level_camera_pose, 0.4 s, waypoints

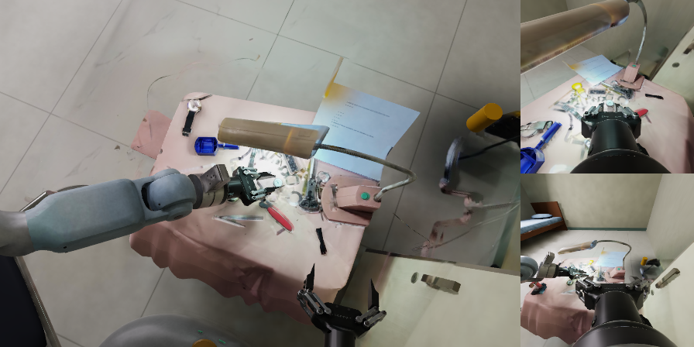R 150 715 14, 19 55 81, 97 2 -24, 104. L 36 923 235, 73 64 25, 35 -3 -94, 30. Camera 949, 0 96 27, 100 0 0
R538679254519555581597502476104 L509731309573564525535497406030

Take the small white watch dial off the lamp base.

L508735309572565525535497406042
